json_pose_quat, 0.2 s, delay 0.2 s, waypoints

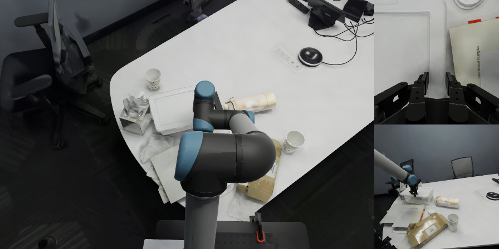R 653 103 159, 11 3 -99, -96 -26 -11, 27. Camera 31 171 1310, 46 -1 -89, -1 -100 0
{"arm": {"position": [0.653, 0.103, 0.159], "rotation": [0.045, -0.792, 0.608, -0.035], "gripper": 0.027}}

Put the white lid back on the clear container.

{"arm": {"position": [0.663, 0.105, 0.161], "rotation": [0.044, -0.795, 0.604, -0.038], "gripper": 0.000}}
